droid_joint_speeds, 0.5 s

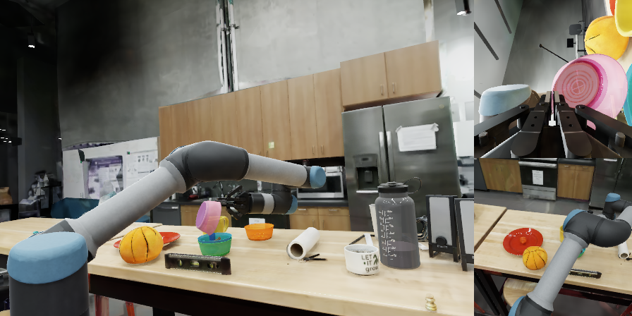R joints -205 -28 39 -2 -75 -92, 545 -37 173, -76 63 15, -12 9 -99, 3. Camera -287 -539 274, 89 45 5, 46 -89 -8

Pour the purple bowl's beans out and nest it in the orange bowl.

[0.03, -0.44, 0.12, -0.66, 0.02, 0.79, 1.00]
